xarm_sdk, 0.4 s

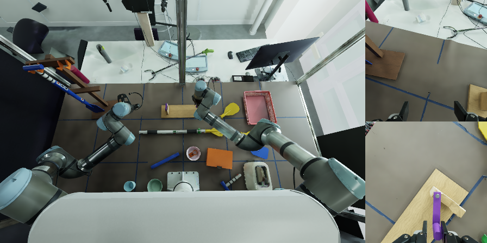R 680 -132 137, 0 0 -100, -81 -59 0, 26. L 596 382 288, 42 15 -90, 32 -95 -1, 81. Camera 152 -4 1276, 32 0 -95, -2 -100 -1
right.set_servo_cartesian([680.1, -132.1, 137.1, 179.8, 0.1, -54.1])
right.set_gripper_position(252)
left.set_servo_cartesian([596.1, 382.1, 287.7, -179.1, -26.4, 18.1])
left.set_gripper_position(786)

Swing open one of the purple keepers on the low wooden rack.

right.set_servo_cartesian([722.9, -124.8, 138.0, 179.8, 0.1, -75.1])
left.set_servo_cartesian([626.6, 223.8, 224.9, -180.1, -8.2, 21.8])
left.set_gripper_position(465)
